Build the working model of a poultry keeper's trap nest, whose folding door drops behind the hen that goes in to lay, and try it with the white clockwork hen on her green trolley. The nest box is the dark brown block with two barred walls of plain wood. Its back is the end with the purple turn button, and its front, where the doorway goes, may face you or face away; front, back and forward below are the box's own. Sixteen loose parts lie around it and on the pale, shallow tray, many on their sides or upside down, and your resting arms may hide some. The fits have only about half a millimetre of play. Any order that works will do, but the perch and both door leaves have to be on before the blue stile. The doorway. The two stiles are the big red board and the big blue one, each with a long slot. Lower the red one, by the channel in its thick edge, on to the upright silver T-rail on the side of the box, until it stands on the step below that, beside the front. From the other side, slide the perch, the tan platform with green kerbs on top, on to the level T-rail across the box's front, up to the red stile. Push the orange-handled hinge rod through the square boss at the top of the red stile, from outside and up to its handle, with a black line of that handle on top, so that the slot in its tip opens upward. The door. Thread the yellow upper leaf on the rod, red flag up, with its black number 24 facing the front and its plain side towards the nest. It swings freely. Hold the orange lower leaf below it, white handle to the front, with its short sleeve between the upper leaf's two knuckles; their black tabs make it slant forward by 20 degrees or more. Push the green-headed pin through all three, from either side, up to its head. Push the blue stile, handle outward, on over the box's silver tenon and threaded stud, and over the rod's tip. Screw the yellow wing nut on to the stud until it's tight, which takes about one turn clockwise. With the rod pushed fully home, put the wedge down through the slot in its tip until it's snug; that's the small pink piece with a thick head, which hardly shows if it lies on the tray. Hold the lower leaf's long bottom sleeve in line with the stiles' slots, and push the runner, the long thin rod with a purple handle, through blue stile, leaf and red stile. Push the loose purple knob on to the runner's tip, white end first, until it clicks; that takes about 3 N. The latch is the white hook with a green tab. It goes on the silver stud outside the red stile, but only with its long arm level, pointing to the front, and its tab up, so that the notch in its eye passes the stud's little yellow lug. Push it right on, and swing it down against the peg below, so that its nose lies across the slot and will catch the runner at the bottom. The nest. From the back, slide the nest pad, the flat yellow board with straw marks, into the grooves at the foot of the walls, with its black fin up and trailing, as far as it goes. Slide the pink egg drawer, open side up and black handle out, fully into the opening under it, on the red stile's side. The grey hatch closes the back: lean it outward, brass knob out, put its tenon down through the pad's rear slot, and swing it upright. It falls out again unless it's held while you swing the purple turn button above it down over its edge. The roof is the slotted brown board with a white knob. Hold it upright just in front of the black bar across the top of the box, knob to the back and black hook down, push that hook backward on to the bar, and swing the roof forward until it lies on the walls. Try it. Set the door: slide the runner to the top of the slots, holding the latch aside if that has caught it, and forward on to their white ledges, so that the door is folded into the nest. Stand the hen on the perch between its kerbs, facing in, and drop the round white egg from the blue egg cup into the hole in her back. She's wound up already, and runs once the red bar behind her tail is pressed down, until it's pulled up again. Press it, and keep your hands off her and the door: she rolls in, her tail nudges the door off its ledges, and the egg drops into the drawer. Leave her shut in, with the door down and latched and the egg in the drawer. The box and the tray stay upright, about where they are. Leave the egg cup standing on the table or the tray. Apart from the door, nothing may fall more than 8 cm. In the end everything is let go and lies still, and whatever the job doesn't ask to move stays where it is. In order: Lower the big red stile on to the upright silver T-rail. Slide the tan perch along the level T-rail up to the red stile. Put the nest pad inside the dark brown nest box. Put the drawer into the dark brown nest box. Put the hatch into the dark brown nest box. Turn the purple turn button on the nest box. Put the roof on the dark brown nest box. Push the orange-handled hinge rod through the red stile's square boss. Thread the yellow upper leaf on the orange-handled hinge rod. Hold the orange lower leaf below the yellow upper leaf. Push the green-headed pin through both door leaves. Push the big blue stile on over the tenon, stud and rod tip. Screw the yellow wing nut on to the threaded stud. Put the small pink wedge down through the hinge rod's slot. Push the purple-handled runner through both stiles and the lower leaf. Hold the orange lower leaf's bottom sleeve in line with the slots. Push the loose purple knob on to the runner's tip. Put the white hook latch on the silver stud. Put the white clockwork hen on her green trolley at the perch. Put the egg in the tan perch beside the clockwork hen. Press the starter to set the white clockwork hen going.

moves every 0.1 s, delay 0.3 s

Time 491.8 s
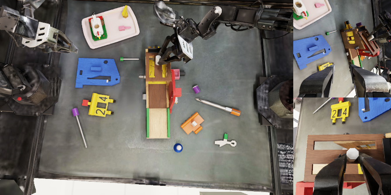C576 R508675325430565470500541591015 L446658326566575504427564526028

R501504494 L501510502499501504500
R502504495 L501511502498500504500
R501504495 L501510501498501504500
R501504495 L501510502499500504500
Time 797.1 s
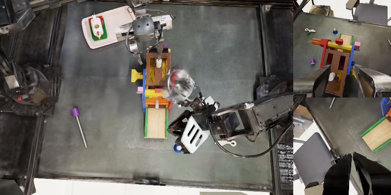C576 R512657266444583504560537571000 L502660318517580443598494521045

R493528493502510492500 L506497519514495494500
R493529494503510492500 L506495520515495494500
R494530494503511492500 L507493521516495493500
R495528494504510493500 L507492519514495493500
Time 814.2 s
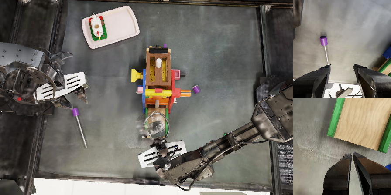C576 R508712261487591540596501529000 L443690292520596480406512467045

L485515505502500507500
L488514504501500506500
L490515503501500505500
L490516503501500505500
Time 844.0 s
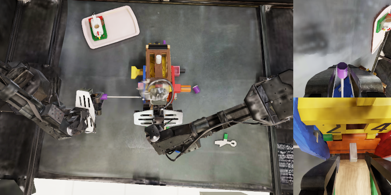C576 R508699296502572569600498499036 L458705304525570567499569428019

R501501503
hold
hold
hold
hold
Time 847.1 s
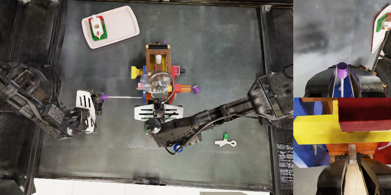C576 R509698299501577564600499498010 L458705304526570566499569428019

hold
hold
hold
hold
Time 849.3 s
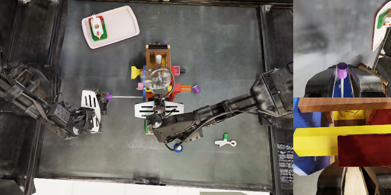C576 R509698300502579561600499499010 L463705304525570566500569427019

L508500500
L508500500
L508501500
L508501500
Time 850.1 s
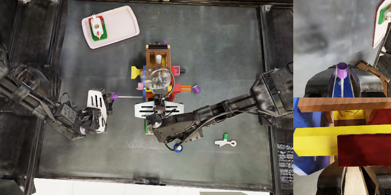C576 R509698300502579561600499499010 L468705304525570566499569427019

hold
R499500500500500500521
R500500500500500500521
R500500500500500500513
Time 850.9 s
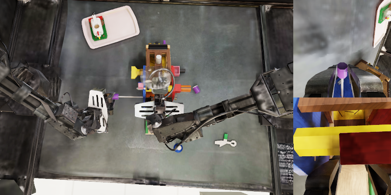C576 R509698300502579561600499499029 L468705304526570567499569428019

R499482485
R502474477500500503500
R505470469500498505500
R504477473500498505500
R507478474500499506500
R511477474500499508500
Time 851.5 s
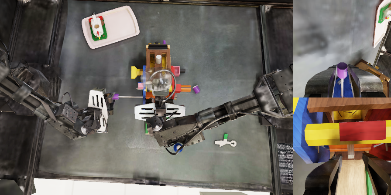C576 R510691295500579562600501499030 L468705304526570566499569428019

R514474471501499508500
R518475469501498508500 L502500500
R520477470501498508500 L504500499
R521477472500498509500 L505501500
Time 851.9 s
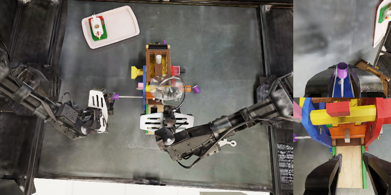C576 R513682286492579561599510499030 L468705304526570566499569428019

R515487481500498505500 L504501500
R516488483500498505517 L504501500
R520486482500499506517 L505500500
R524481477500499508509 L506500500
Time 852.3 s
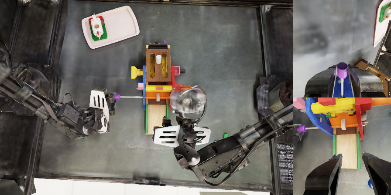C576 R519673276482578560598521502030 L470705304526570566500569427019

R517488481500498505500 L504500500
R518489483500498505500 L504500500501500500490
R522487484499498507500 L505500500
R528482480499498509500 L506500500
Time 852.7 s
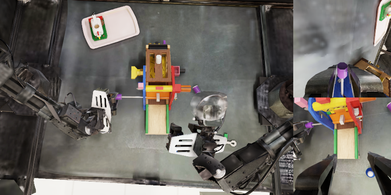C576 R525666269475577558595530502046 L471705304526570566500569427019

R520491484500498505500 L503500500
R522492488500498505500 L504500500
R526491489499498507500 L506500500
R523492489499497507500 L506500500
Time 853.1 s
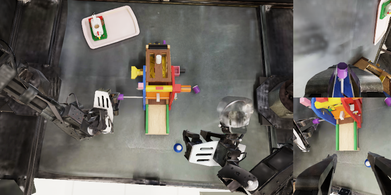C576 R533659264466576555592540502046 L473705304526570567500569428019

R515508499504495503500 L506500500
R506525512508494499500 L507500500
R500535521510494496500 L508500500
R497539524510494494500 L507499500
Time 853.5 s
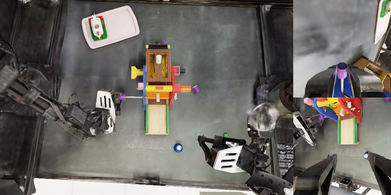C576 R540655262458574553588548503046 L475705304526570567500569428019

R495541528511494493500 L506500500
R496530520508496494500 L504500500
R499530519508496493500 L504500500
R501535522509495492500 L505499500
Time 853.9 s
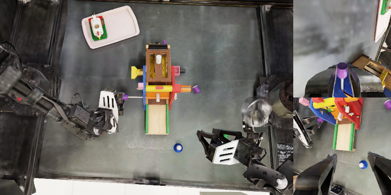C576 R539665269456570556589544514046 L477705304526570567500569428019

R501542528510494490500 L506500500
R501533521508496492500 L504500500
R504534521508496491500 L504500500
R507537523509494490500 L505500500
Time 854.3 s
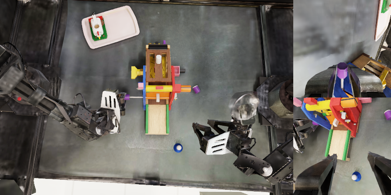C576 R539673276457568559590538522046 L479705304526570567500569428019

R509542528509494488500 L506499500
R507533521507496491500 L505499500
R510532521506496490500 L502499500
R514536524507495488500
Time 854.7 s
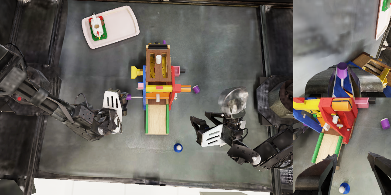C576 R540682283458567561591530530046 L480705304526570567500569428019

R517541528507494487500
R514532521506496490500
R516531521505496489500
R518531521505495488500
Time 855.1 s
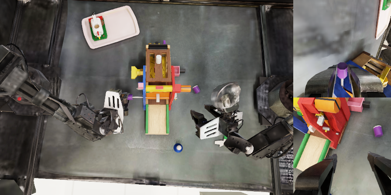C576 R542690290460567562591520536046 L481705304526570567500569428019

R519533522505495488500
R517529520505496489500
R513522514504498492500
R511520513503499493500
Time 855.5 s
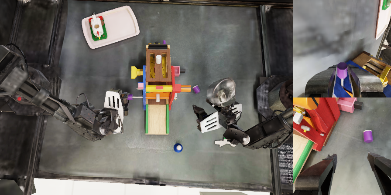C576 R546697296463568563590511542046 L481705304526570567499570428019

R511520512503499493500
R511520513502499493500
R510519512502499494500
R510517511502499494500
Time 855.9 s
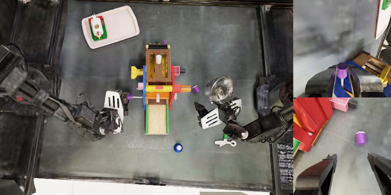C576 R548701300464569563589506544046 L481705304526570567499570428019

R510517510503500494500
R510517511503500494500
R510517510503500494500
R510515509502500495500
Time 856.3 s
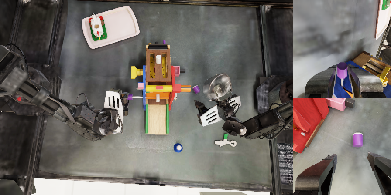C576 R549704302465569563589504546046 L481705304526570567499570428019

R509512506502500496500
R509511505502501496500
R508510505501501496500
R508510505502501496500
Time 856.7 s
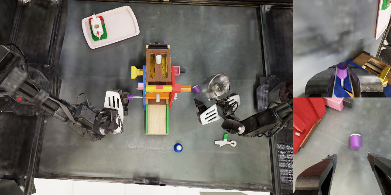C576 R549706303465569563588502547046 L481705304526570567499570428019

R508510505502501496500
R508510505502501496500
R508510505502501496500
R508510505502501496500
R508510505502501496500
R508510505502501496500
R509510505502501496500
R508509504502501496500
R508510504501501496500
R508510504502501496500
R508509504502501496500
R509510505502501496500
R508510504501501496500
R508510504501501496500
R508510505502501496500
R508510504502501496500
R508509505502501496500
R508509504502501496500
R509510505502501496500
R508509504502501496500
R508509504502501496500
R508509504502501496500
R508510504501501496500
R508510503501500496500
R508510503501500496500
R508509504502501496500
R509509505502501496500
R508509505502501496500
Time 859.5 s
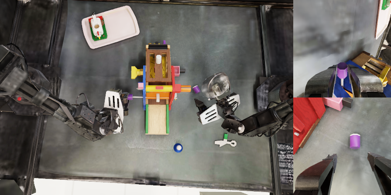C576 R549706303465569563588502547046 L481705304526570567499570428019

R507511507502501496500 L501500500
R507513509502502496500 L503500500
R507515511502503496500 L503501499
R507514508501502496500 L502501500
R507514508501502496500 L502502500
R506515509501502496500 L503502500
R507516511502503496500 L503503500
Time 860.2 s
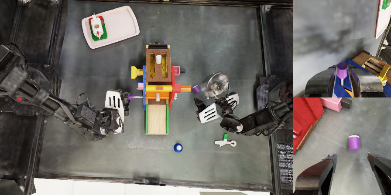C576 R549707305466569564589502545046 L482705303526570567500569428019

R506514508501502497500 L502504501
R506513507501501497500 L502504500
R506514508501501496500 L503505501
R507514508502501496500 L503505501
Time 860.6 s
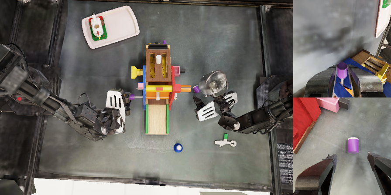C576 R548709307467569564590502544046 L483704303526570567501569428019

R506514509502501496500 L503505501
R506515509502500496500 L504505500
R507514509501501496500 L503505500
R507514508501501496500 L505504500
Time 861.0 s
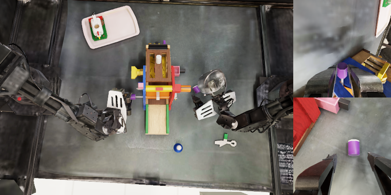C576 R547710308467569564590501544046 L484704303526570567501569428019

R508515509501501496500 L506504500
R508515508501501496500 L505505500
R508514507501501496500 L506504500
R509513507501501496500 L507505500
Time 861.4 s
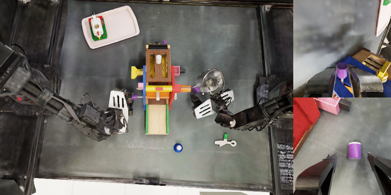C576 R546712310467569564590502544046 L486704303526570567501569427019

R509513506501501496500 L506505501
R510513506501501496500 L506504500
R509513507502501496500 L507504500
R509512507502501496500 L506505500
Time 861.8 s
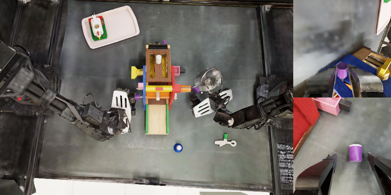C576 R546713311467569564590502544046 L488704303526570567501569428019

R510512506501501495500 L504505500
R511511505501502496500 L504504500
R511511504501501496500 L504504500
R511511504501501496500 L504504500
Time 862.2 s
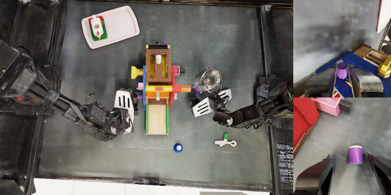C576 R545713311467569564590502544046 L490704303526570567501569428019

R510510504501501496500 L502504501
R511511504501501495500 L501505500
R510510504501501495500 L501504500
R510511504501501495500 L501504501
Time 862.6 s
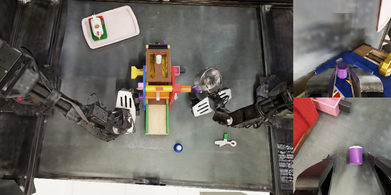C576 R545714311467569564590502544046 L491704303526570567501569428019

R510510504501501496500 L501505500
R510510504501501496500 L500504500
R510510504501501496500 L501504500
R510510504501501496500 L501504500
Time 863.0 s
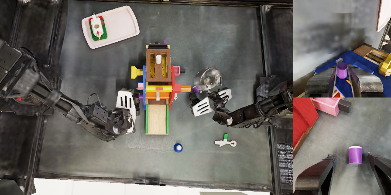C576 R546714311467569564590502544046 L491704303526570567501569428019

R510510503501501496500 L501504501
R510511503501501496500 L501504500
R510510504501501496500 L501504500
R510510504501501496500 L501504500
R510510504501501496500 L501504500
R510510504501501496500 L501504500
R510510504501501496500 L500504500
R510510504501501496500 L501502500
R508508503501501497500
R505505502
R505504502
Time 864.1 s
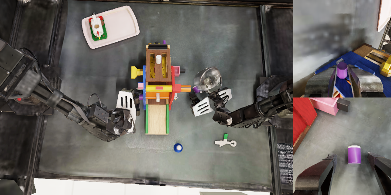C576 R547715312468569565590500544046 L491705303525570567500570428019

R505504502
R505504501
R505504501
R505505501
R504504501
R505504501
R505503501
R505503501
R505503501500500498460
R505503501501501498460
R504503501500500498468
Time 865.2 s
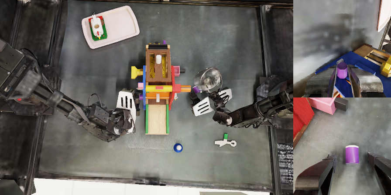C576 R547715312468569565590500544046 L491705303525569567500570428019

R504503501500500498482
R504503501500500498482
R504503501500500498482
R504503501
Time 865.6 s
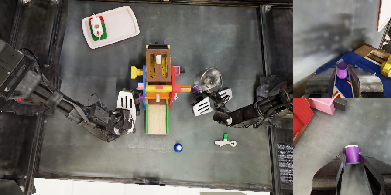C576 R547715312469569565590500544019 L491705303525569567500570428019

R504503501
R504503501
R503503500
R504503501
R504503501
R504503501
R504503501
R504503501
R504503501
R504503501
R504503501
R504503500
R504503500
R504503501
R503503501
R503502501
R504503501
R504503500
R503503501
R503502501
R504502501
R504503501
R503503500
R503503500
R504492500501500499490
R506481499501499498490
R513472495503495497490
R519470492505491496490
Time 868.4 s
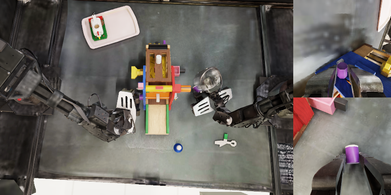C576 R548715312469570565590498544019 L491705303525569567500570428019

R525474490508486494490
R528478492509484493490
R519485495510483493490
R507489497511483493490
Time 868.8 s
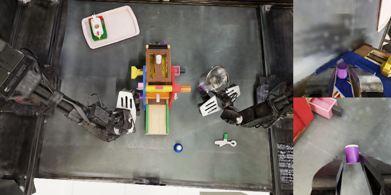C576 R553705311466567566585492552019 L491705303525569567500570428019

R495495498511483493490
R487498498512482493490
R484500497512482493490
R484503497512482492490
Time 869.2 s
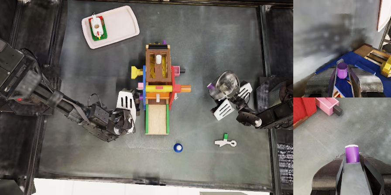C576 R557700310458562566571478566019 L491705303525569567500570428019

R484504496512483492490
R484504495512483492490
R484504494512483492490
R484505494512483492490
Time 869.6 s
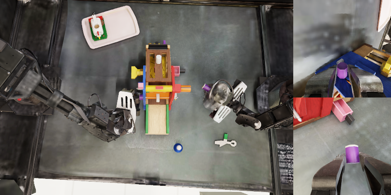C576 R551700309448557564554463576019 L491705303525569567500570428019

R484505493512484492490
R484506493511484492490
R485506492511484492490
R484506491511484493490
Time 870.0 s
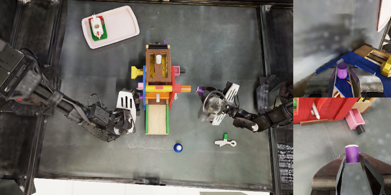C576 R546701307440553561533447578019 L491705303525569567500570428019

R484506490511484493490
R484506490510485494490
R489504494506491496490
R489503496503495498490
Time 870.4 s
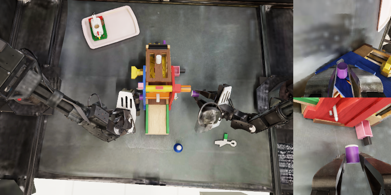C576 R541703304433550555512434574019 L491705303525569567500570428019

R488502497502497499490
R488502497502497500490
R488501497
R488500498
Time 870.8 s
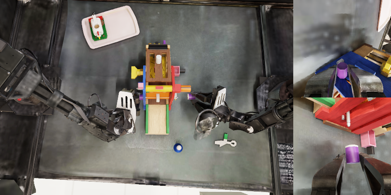C576 R538704302430550552502429571019 L491705303525569567500570428019

R488500499
R489500500
R492499499
R495500499
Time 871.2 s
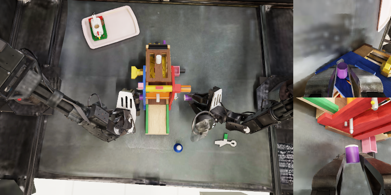C576 R535704302429549551500428570019 L491705303525569567500570428019

R496500498
R497500499
R496500499
R497500499
